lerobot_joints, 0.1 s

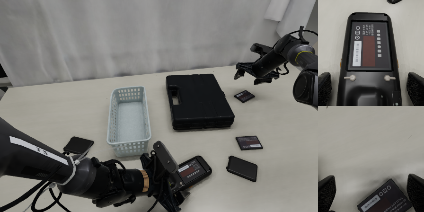R joints -20 148 -131 20 53 -14, 589 -453 69, 50 10 -86, -19 -96 -22, 81. L joints -59 121 -48 14 -26 -8, 214 -102 20, 30 -68 -67, -91 -40 0, 88. Camera -13 -37 516, 72 -6 -69, -9 -100 0
{"right_j1.pos": -19.9, "right_j2.pos": 148.0, "right_j3.pos": -130.7, "right_j4.pos": 19.6, "right_j5.pos": 53.2, "right_j6.pos": -13.8, "right_grip.pos": 81, "left_j1.pos": -59.4, "left_j2.pos": 120.9, "left_j3.pos": -47.8, "left_j4.pos": 13.6, "left_j5.pos": -26.3, "left_j6.pos": -8.0, "left_grip.pos": 88}

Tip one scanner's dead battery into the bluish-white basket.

{"right_j1.pos": -16.5, "right_j2.pos": 145.6, "right_j3.pos": -128.8, "right_j4.pos": 7.8, "right_j5.pos": 54.5, "right_j6.pos": 5.8, "right_grip.pos": 81, "left_j1.pos": -59.4, "left_j2.pos": 120.9, "left_j3.pos": -47.8, "left_j4.pos": 13.6, "left_j5.pos": -26.3, "left_j6.pos": -7.9, "left_grip.pos": 88}
